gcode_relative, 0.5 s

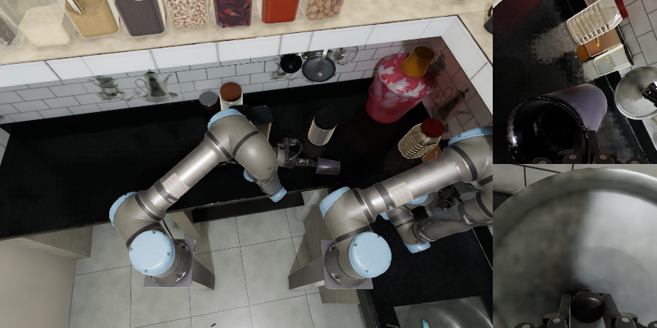R 269 -826 167, 9 -84 -53, -96 -21 17, 32. L 452 -276 148, 0 -94 -35, -43 -32 84, 7. Camera -126 43 1276, 46 0 -89, 1 -100 0

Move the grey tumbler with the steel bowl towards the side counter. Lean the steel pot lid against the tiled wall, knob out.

T1 G91 G1 X-51.7 Y-103.7 Z-19.2 A-7.4 B-9.3 C-2.4 S0.0
T2 G91 G1 X0.0 Y0.0 Z0.0 A0.0 B0.0 C0.0 S0.0
